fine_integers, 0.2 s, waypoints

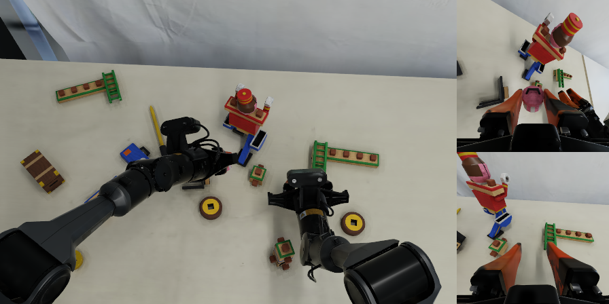R 395 -188 81, 87 3 -50, 6 -100 4, 50. L 408 -2 128, 51 -48 -71, -7 -85 53, 40. Camera -17 -42 989, 46 2 -89, 4 -100 0
39494,-18823,8085,27081,1157,15705,5022,40792,-199,12777,24888,1093,7067,4015

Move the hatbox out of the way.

38942,-21585,7412,26728,-737,15615,4926,45119,1542,14533,24373,1649,8812,0
